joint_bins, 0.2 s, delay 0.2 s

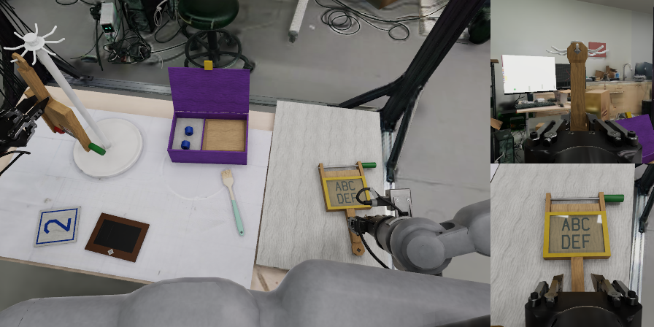R joints 31 54 -101 137 128 17 68, 311 -78 59, 43 9 -90, 20 -98 0, 42. L joints -25 10 96 -56 -119 -32 75, 394 687 309, 93 -36 4, -36 -93 0, 22. Camera 6 173 872, 46 7 -88, 15 -99 0

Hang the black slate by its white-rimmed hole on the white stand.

128 128 128 128 128 128 128 123 128 128 128 128 128 128 128 101
